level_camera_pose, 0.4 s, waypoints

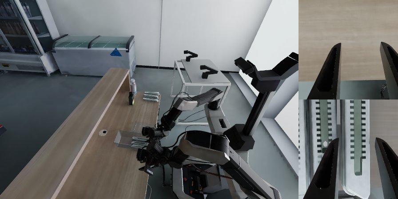R -15 822 570, -61 76 23, 16 -17 97, 30. L -42 728 340, -70 70 12, 17 0 99, 33. Camera 864, 0 62 78, 100 0 0
R496705393439576523516483597030 L489682335430570512517500599033

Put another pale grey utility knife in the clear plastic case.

R495697393440576524516483597026 L489682335430570512517500599034
